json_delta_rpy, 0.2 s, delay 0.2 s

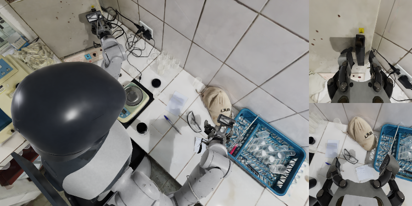R 455 -338 201, 76 23 -60, 27 -96 -3, 121. L 439 468 355, 38 93 0, 93 -38 0, 44. Camera 123 -211 1016, 24 22 -94, 67 -74 0

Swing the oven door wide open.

{"left": {"rotation": {"roll": -0.2, "pitch": 0.1, "yaw": 0.1}, "grip": 0.00}}
